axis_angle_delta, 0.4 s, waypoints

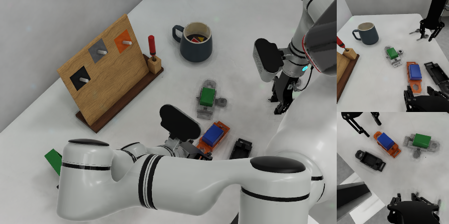R 168 -179 46, -1 13 -99, 74 -67 -9, 32. L 237 53 44, 3 -57 -82, -100 -4 0, 48. Camera -31 463 1079, 33 -37 -87, -75 -66 0

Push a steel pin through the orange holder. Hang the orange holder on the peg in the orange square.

right position: -2.5 -5.9 -0.7; rotation: -0.42 0.04 -0.91 16.9; gripper: 3.2
left position: 0.0 0.0 0.0; rotation: 0.21 -0.51 -0.84 0.1; gripper: 4.7
